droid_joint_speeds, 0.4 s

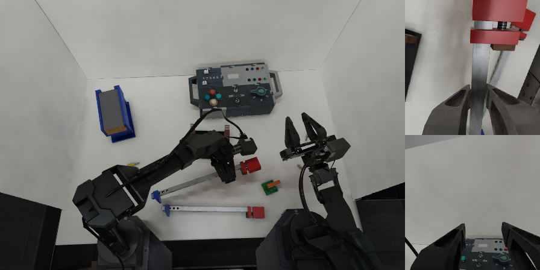R joints 9 -55 70 -12 -24 17, 280 -230 396, 96 26 13, 27 -96 -12, 42. L joints -53 12 16 -15 61 30, 204 -45 167, -16 -17 -97, -95 -22 20, 15. Camera -20 32 1017, 39 -1 -92, -4 -100 -1

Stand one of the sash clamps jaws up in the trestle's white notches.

[0.16, 0.16, 0.01, -0.36, -0.32, 0.47, 0.38, 0.23, -0.13, 0.05, -0.45, 0.08, 0.13, 1.00]
